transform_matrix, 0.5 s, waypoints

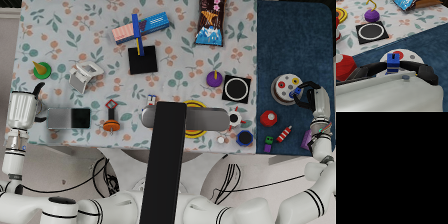R 435 -439 79, 40 77 -50, 89 -45 1, 17, tips -4 82 128, -2 123 134, -12 91 82, -30 90 78, -49 95 76. L 350 408 132, 44 -40 -80, 88 1 48, 105, tips 14 36 132, 14 156 141, 22 87 83, 39 88 76, 57 95 71. Camera 70 -19 1449, 20 1 -98, 5 -100 0
right matrix: 0.217 0.892 0.396 0.435 0.450 -0.451 0.771 -0.439 0.866 0.010 -0.499 0.079; gripper: 0.017; thumb: -0.004 0.082 0.128; index: -0.002 0.123 0.134; middle: -0.012 0.091 0.082; ring: -0.030 0.090 0.078; little: -0.049 0.095 0.076
left matrix: 0.185 0.880 0.438 0.350 0.914 0.010 -0.405 0.408 -0.360 0.476 -0.802 0.132; gripper: 0.105; thumb: 0.014 0.036 0.132; index: 0.014 0.156 0.141; middle: 0.022 0.087 0.083; ring: 0.039 0.088 0.076; little: 0.057 0.095 0.071

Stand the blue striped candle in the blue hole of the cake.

right matrix: 0.224 0.892 0.392 0.433 0.458 -0.451 0.766 -0.441 0.860 0.008 -0.510 0.085; gripper: 0.040; thumb: -0.004 0.075 0.130; index: -0.002 0.128 0.136
